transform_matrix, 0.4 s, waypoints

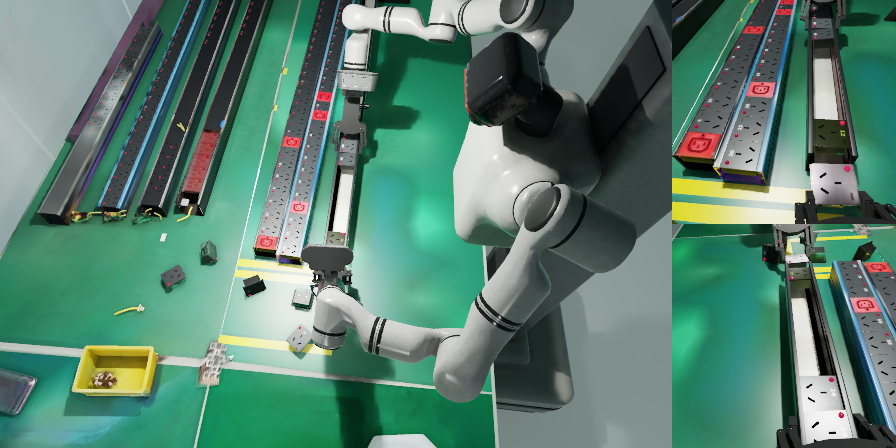R 322 -262 70, 0 57 -82, 100 -1 0, 61. L 323 109 53, 7 -64 -76, -100 -7 -3, 48. Camera 262 546 1014, 6 -51 -86, -99 -11 0
right matrix: 0.011 1.000 0.005 0.322 0.819 -0.012 0.574 -0.262 0.574 -0.002 -0.819 0.070; gripper: 0.061
left matrix: 0.033 -0.997 0.068 0.323 -0.764 -0.069 -0.642 0.109 0.645 -0.030 -0.764 0.053; gripper: 0.048

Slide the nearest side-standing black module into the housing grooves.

right matrix: 0.012 1.000 0.005 0.322 0.819 -0.013 0.573 -0.262 0.573 -0.003 -0.819 0.070; gripper: 0.021
left matrix: 0.039 -0.997 0.069 0.323 -0.765 -0.074 -0.639 0.107 0.642 -0.027 -0.766 0.057; gripper: 0.005
